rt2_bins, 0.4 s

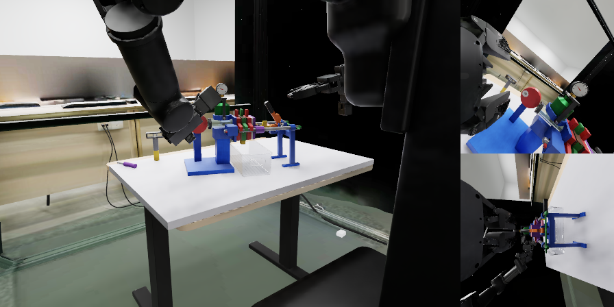R 316 -74 236, 38 89 -27, -92 39 0, 7. L 455 309 170, 95 -31 -9, -26 -56 -78, 82. Camera -407 690 313, 79 -55 -26, -57 -82 0

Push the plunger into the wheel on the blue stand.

0 127 128 128 128 128 128 235 152 151 126 88 165 143 2
